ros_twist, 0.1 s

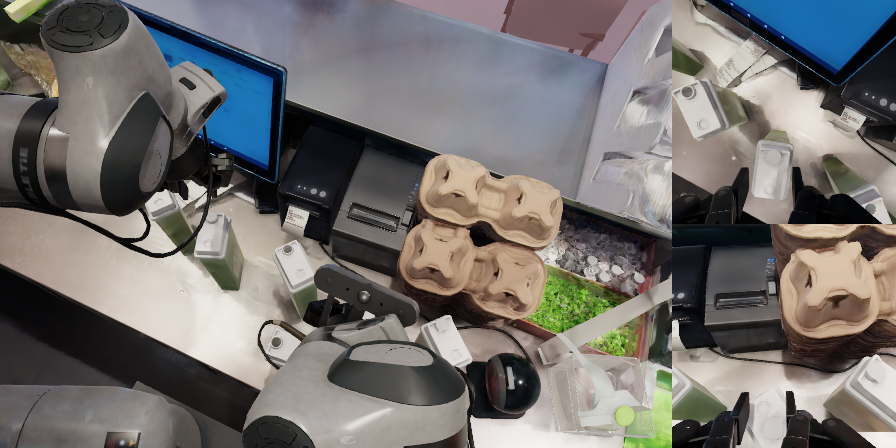R 297 66 237, 60 0 -80, -2 -100 -2, 34. L 354 366 291, 12 7 -99, 48 -88 0, 40. Camera 105 27 906, 41 18 -89, 41 -91 0

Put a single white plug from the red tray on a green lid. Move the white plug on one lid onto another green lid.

right_twist: {linear: {x: 0.034, y: -0.169, z: 0.027}, angular: {x: -0.01, y: -0.02, z: -0.34}}
right_gripper: {position: 0.034}
left_twist: {linear: {x: 0.000, y: 0.000, z: 0.000}, angular: {x: 0.00, y: 0.00, z: 0.00}}
left_gripper: {position: 0.040}
